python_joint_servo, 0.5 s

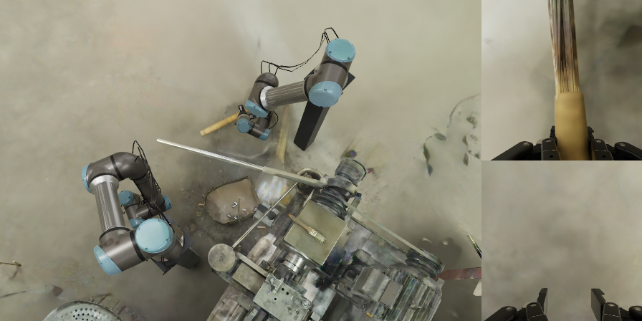R joints -111 27 81 -196 -103 119, -344 -442 147, 12 20 -97, -65 76 7, 52. L joints 292 51 41 -198 -127 -46, -391 364 78, -43 47 -77, 74 -30 -60, 31. Camera 335 -424 2389, -21 22 -95, 72 69 0
right.servo_j([-1.941, 0.476, 1.420, -3.420, -1.797, 2.084])
right.gripper.move(0.052)
left.servo_j([5.102, 0.883, 0.719, -3.459, -2.211, -0.802])
left.gripper.move(0.031)

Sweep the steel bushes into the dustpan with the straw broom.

right.gripper.move(0.053)
left.servo_j([5.100, 1.003, 0.499, -3.350, -2.220, -0.808])
left.gripper.move(0.048)
